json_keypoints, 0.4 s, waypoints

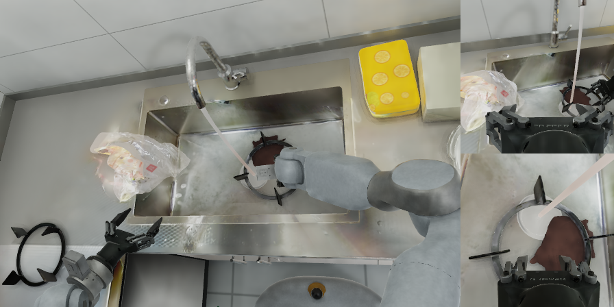R 489 60 32, 27 35 -90, 95 5 31, 55. L 303 342 331, 79 -21 -57, -25 -97 0, 102. Camera 140 -212 1169, 33 34 -88, 4 -94 -35
{"right": {"points": [456.3, 17.5, 139.1, 453.0, 58.1, 20.2, 524.3, 61.7, 43.1]}, "left": {"points": [208.2, 366.8, 399.7, 287.8, 282.6, 331.2, 318.8, 400.4, 330.8]}}

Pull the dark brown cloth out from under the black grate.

{"right": {"points": [457.6, 17.3, 125.9, 453.6, 57.7, 6.7, 526.1, 61.5, 29.9]}}
